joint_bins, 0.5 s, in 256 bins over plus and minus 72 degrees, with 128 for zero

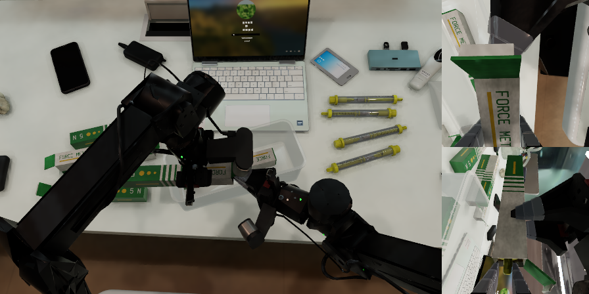R joints 44 90 33 53 -19 -95, 284 33 170, 47 88 -9, 1 10 99, 14. L joints -33 105 105 -86 7 56, 285 99 178, -1 -15 -99, -100 -1 1, 32. Camera 3 4 850, 45 9 -89, 5 -100 -7

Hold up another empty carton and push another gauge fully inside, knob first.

122 121 123 126 122 127 44 128 128 128 128 128 128 78
